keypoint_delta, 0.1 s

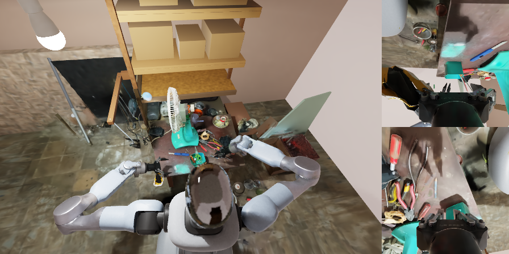R 213 1115 602, -51 85 15, -31 -1 -95, 24. L -124 1076 493, 86 42 27, -30 -1 96, 103. Camera 1216, 2 78 62, 100 -2 0

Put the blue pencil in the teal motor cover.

R497509531542521489540522499 L500500500499500504501500496
